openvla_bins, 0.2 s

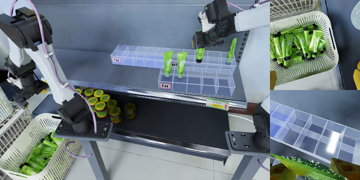R 291 -207 834, -4 -1 100, 99 -16 4, 37. L -481 42 907, -23 58 78, 47 -64 61, 93. Camera 1016, -8 -77 -64

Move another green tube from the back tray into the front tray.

126 136 125 127 124 124 0 127 142 126 124 122 119 255
